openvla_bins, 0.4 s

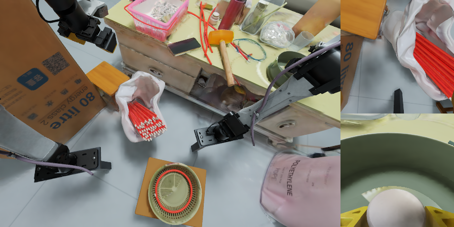R 611 -226 635, 31 -43 85, 92 37 -14, 46. L -245 -227 432, -2 18 98, 95 32 -4, 93. Camera 839, 10 -40 -91

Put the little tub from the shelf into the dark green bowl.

128 128 128 128 128 128 94 128 128 128 128 128 128 254
